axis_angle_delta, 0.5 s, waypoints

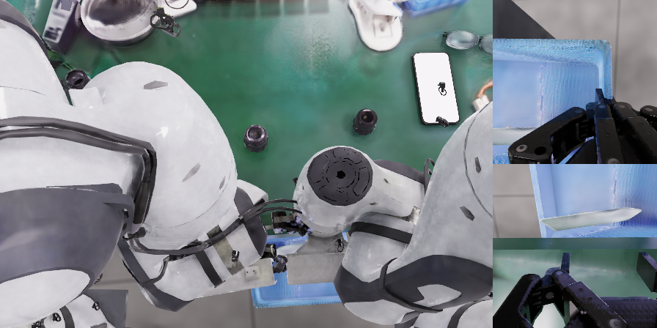R 188 -91 21, 5 1 -100, -10 100 0, 69. L 107 11 -57, -34 -26 -90, -17 96 -22, 3. Camera 4 -6 863, 34 3 -94, 1 -100 -3

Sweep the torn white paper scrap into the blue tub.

right position: 2.1 2.4 0.9; rotation: -0.09 -0.10 0.99 2.0; gripper: 5.8
left position: 0.0 2.3 -0.2; rotation: 0.12 0.01 0.99 0.8; gripper: 0.0
